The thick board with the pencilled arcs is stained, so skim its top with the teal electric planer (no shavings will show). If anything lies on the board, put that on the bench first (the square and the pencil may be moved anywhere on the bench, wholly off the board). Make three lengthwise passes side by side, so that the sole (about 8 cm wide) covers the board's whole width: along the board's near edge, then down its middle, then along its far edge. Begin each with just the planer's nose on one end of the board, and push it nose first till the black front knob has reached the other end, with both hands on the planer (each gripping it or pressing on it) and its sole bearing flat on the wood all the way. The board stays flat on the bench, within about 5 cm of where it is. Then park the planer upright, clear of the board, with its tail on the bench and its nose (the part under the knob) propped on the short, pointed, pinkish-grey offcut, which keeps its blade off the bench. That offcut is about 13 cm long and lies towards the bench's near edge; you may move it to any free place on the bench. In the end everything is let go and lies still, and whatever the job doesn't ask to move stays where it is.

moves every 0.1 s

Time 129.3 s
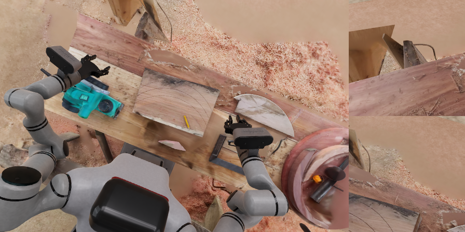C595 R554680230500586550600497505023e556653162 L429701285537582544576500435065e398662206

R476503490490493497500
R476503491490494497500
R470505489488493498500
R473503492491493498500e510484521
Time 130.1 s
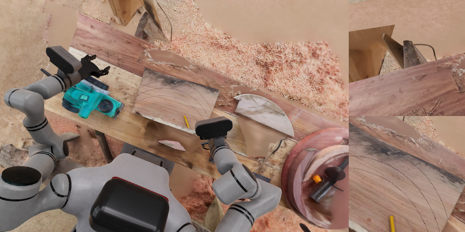C595 R532684222499598522597496522023e561641181 L429701285537582544576500435065e398662206

R473504489490494498500e496483527
R474504491490494499500e494484525
R485502496494496499500
R488501496496497499500
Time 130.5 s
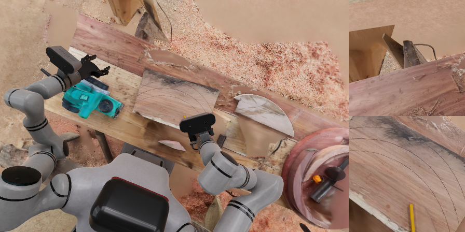C595 R524685219499599511596498528023e560635189 L429701285537582544576500435065e398662206

R487502494495497499500e499488512
R486503495495497500500e502484512
R490501497496498499500
R493501497497499499500
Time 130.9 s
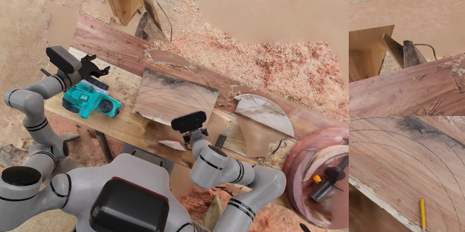C595 R519686217500600505595499531023e559631193 L429701285537582544576500435065e398662206

R493501497498498500500e503487507
R496501498e508483504
R498500500499500499500
R496501498498500499500
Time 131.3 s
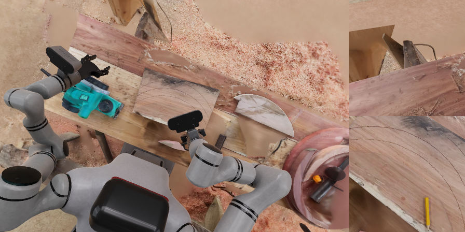C595 R517686216500600502595499532023e560627195 L429701285537582544576500435065e398662206

R493501497497498500500e501485507
R495501497e505481506
hold
hold
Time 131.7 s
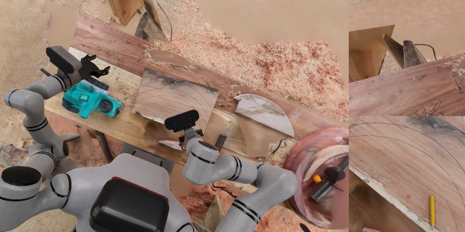C595 R516686215500600500594500534023e561623197 L429701285537582544576500435065e398662206

hold
hold
R500506502
R499511504
R499522507
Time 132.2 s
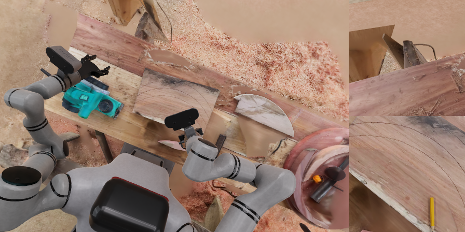C595 R516690217500600500594500534023e560624196 L429701285537582544576500435065e398662206

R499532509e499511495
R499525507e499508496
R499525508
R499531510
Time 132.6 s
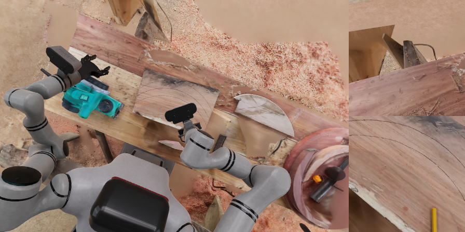C595 R516701220500600500594500534023e560628194 L429701285537582544576500435065e398662206

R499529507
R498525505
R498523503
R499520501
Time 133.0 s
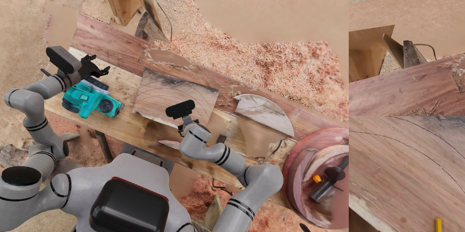C595 R515711222500600500594500534023e558633192 L429701285537582544576500435065e398662206

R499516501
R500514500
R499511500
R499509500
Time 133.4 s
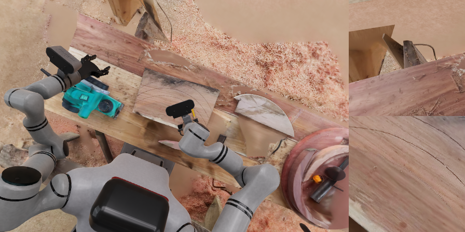C595 R515716222500600500594500534023e558635191 L429701285537582544576500435065e398662206

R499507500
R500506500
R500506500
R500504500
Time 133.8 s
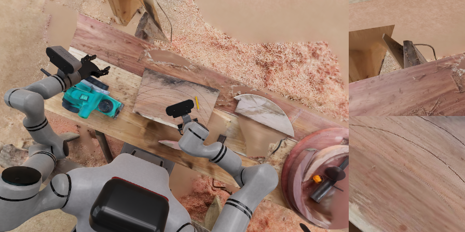C595 R515719222500600500594500534023e557636191 L429701285537582544576500435065e398662206

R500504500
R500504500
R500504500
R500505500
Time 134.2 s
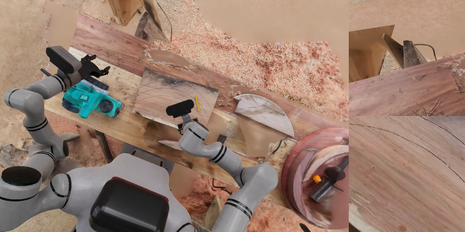C595 R515719222500600500594500534021e557637190 L429701285537582544576500435065e398662206

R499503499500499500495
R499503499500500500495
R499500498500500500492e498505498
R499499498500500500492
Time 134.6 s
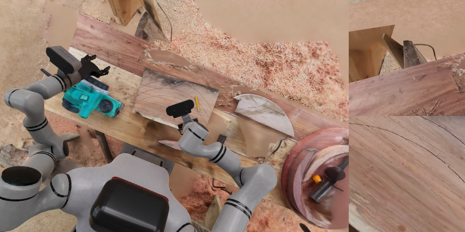C595 R516719222500600500594499534014e557637190 L429701285537582544576500435065e398662206

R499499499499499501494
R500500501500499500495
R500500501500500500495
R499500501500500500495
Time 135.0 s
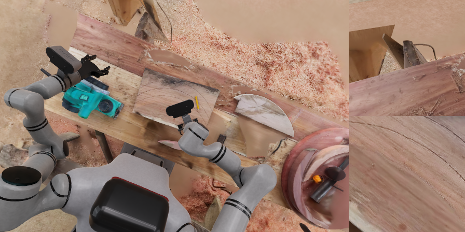C595 R516719222500600500594500534002e557638190 L429701285537582544576500435065e398662206

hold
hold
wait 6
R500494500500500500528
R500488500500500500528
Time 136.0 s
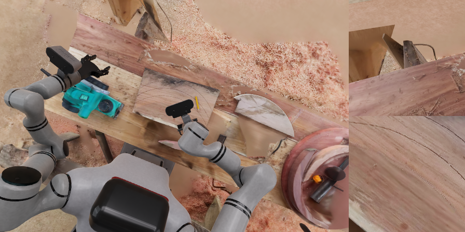C595 R515718222500600499594500535015e557637191 L429701285537582544576500435065e398662206

R503483505501501500521
R507481510501502500505
R513487521500505500500
R517495529500506499500
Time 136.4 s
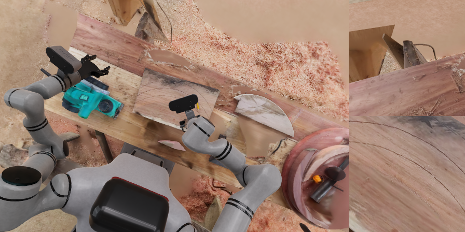C595 R518712228500600500595500531027e557633193 L429701285537582544576500435065e398662206

R515498525501505499500
R513498525501505500500
R515499527500506500500
R514498527500506500500
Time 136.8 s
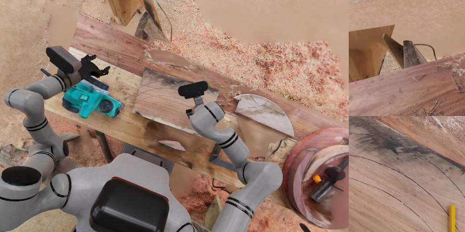C595 R525712238500600500597500523027e556630196 L429701285537582544576500435065e398662206

R507499514
R504504510501502500500
R504509509
R505509509500502500500
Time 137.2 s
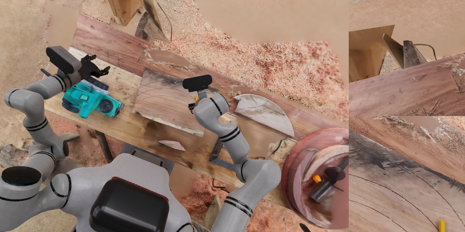C595 R527713243500600500598500520027e555630198 L429701285537582544576500435065e398662206

R503509504
R501509501
R500509500
R501508499
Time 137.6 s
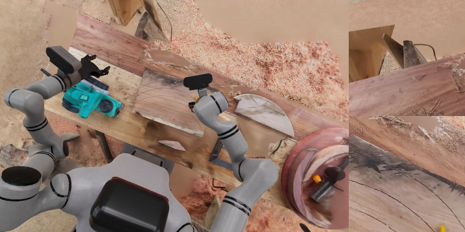C595 R527716244499600500598501519027e553631198 L429701285537582544576500435065e398662206

R501506499
R501505499
R502506499
R502505499
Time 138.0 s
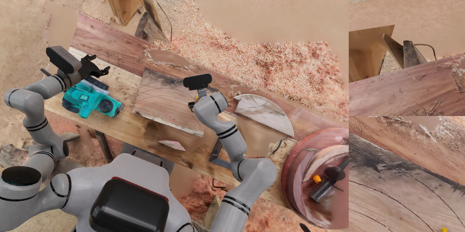C595 R527718244499600500598501519027e553632198 L429701285537582544576500435065e398662206

R502505499
R501503500500500499495e497505498
R501502499500500499495
R501502499500500500492
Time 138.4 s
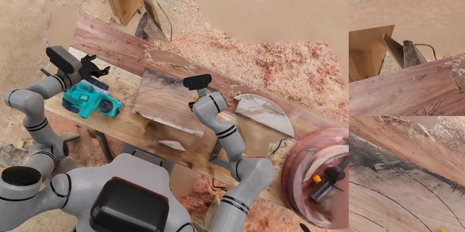C595 R527719244500600500598500519023e552633197 L429701285537582544576500435065e398662206

R500501499500500500492
R499501499500500500492
R500501499500500500492
R500501499500500500493
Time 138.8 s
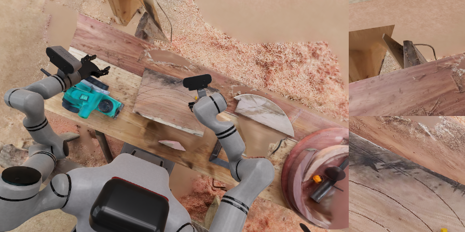C595 R527719243500600500598500519012e552633197 L429701285537582544576500435065e398662206

R501500500500500500494
R501500500500500500495
R500500500500500500495
R500500500500500500495
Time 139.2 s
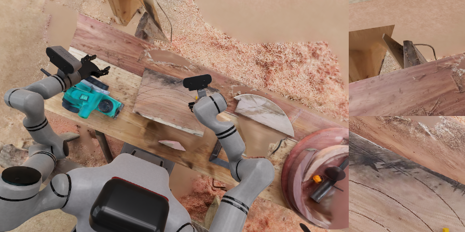C595 R527719243500600500598500519006e552633197 L429701285537582544576500435065e398662206

R500500500500500500495
R500500500500500500495
R500500500500500500506
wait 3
R500495500
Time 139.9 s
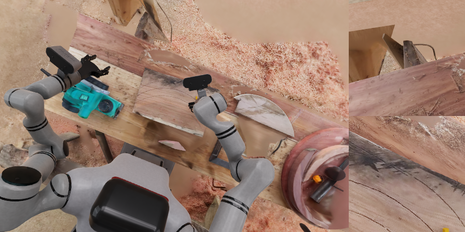C595 R527719243500600500598500519007e553633197 L429701285537582544576500435065e398662206

R500490500
R504486498
R508484496
R519490488
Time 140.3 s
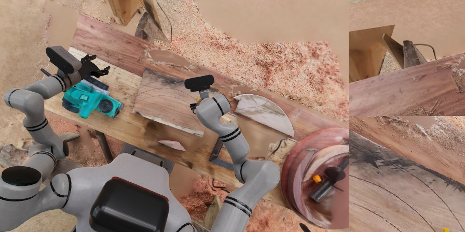C595 R529714242500600501598500520007e556631196 L429701285537582544576500435065e398662206

R527497482
R523500485
R522500485
R525499482
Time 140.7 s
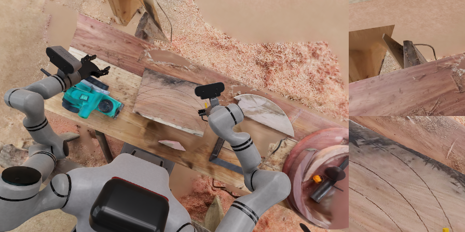C595 R538714235500600500598500520007e563631188 L429701285537582544576500435065e398662206

R532500478
R532499479
R531500479
R527500483e512502475
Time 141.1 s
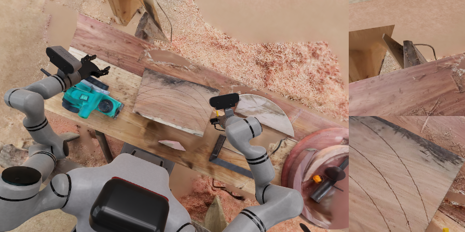C595 R550714226500600500598500520007e570631178 L429701285537582544576500435065e398662206

R521504486e508505479
R518509487
R512514492
R506518497
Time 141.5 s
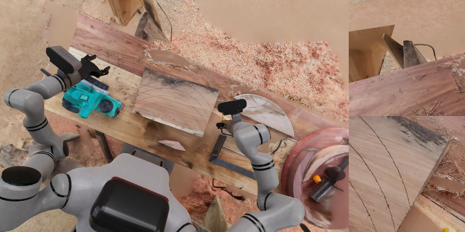C595 R556718222500600500598500519007e572633172 L429701285537582544576500435065e398662206

R500519500
R499517500
R499511500
R500509499
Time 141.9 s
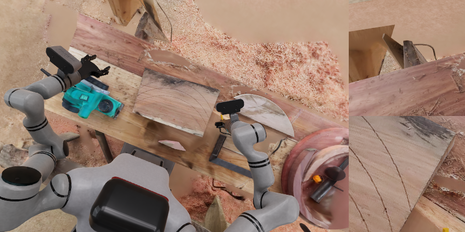C595 R556724222500600500598500519007e571635172 L429701285537582544576500435065e398662206

R500509500
R500509500
R499507500
R500505500
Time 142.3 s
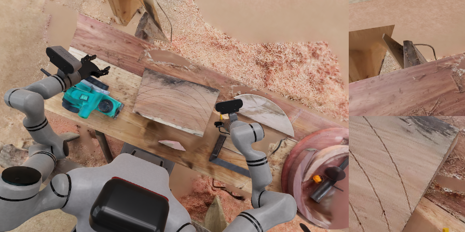C595 R556726222500600500598500519007e570636172 L429701285537582544576500435065e398662206

R500505500
R500505500
R500505499
R500504499
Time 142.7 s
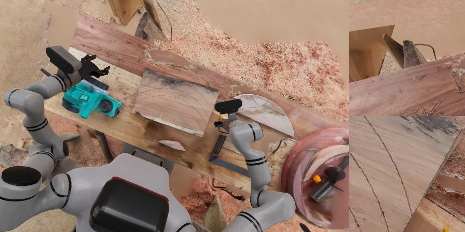C595 R556728222500600501598500519007e569637172 L429701285537582544576500435065e398662206

R501503499
R500501500
hold
hold
hold
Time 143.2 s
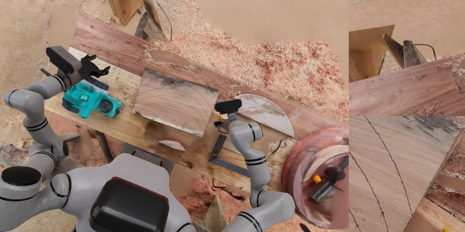C595 R556729222500600501598500519007e569637172 L429701285537582544576500435065e398662206

R500500500500500500515
R500500500500500500515
R500500500500500500512
hold
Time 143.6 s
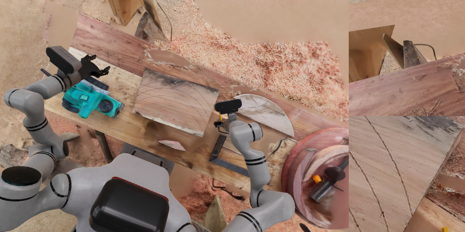C595 R556729222500600500598500519021e569637172 L429701285537582544576500435065e398662206

hold
hold
hold
R500496500500500500511
R500491500500500500511
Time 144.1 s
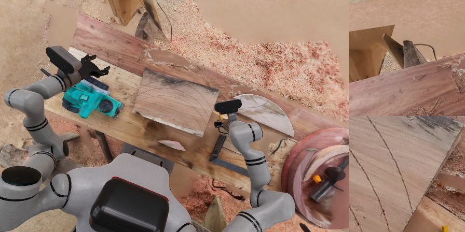C595 R556728222500600500598500520027e569637172 L429701285537582544576500435065e398662206

R501479501501501500508
R501471502
R501467501500500500533
R501467501500499500533
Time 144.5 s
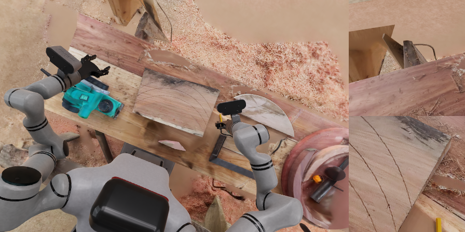C595 R556717222500600500598500519050e572633172 L429701285537582544576500435065e398662206

R501475501501500500522
R501484501500500500506
R501493500
R500497502
